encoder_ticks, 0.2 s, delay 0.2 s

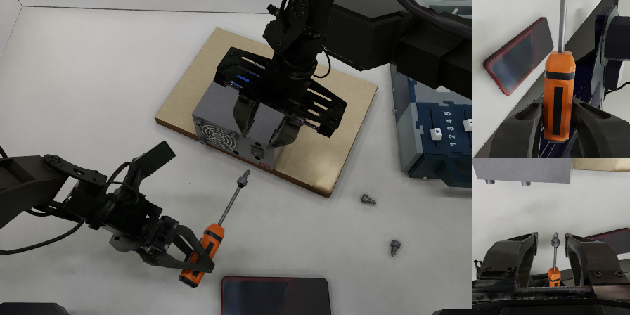R joints 34 8 12 16 67 53, 290 -17 209, -11 25 -96, -42 -89 -18, 29. L joints -18 -1 60 -68 61 56, 133 68 150, -29 -76 -58, -25 -53 81, 24. Camera 22 -6 677, 44 4 -89, 2 -100 -4
2435,2143,2186,2225,2816,2655,29,1841,2041,2736,1271,2737,2683,24

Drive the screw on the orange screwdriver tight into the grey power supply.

2430,2262,2073,2110,2830,2705,30,1823,2161,2709,1221,2655,2774,0
